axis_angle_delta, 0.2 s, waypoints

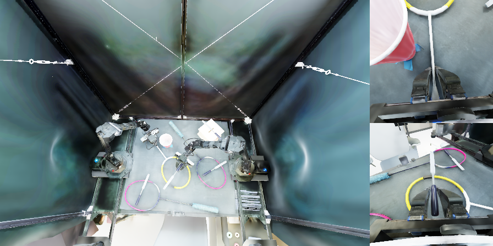R -39 19 84, -73 50 -47, 57 82 0, 16. L 184 218 14, -43 -35 -83, -63 78 -1, 7. Camera -234 -14 1242, 45 -1 -89, 2 -100 2

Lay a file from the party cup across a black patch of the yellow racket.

right position: -1.5 -0.6 -4.4; rotation: -0.13 0.40 -0.91 1.3; gripper: 0.0
left position: 0.0 0.0 0.0; gripper: 0.0
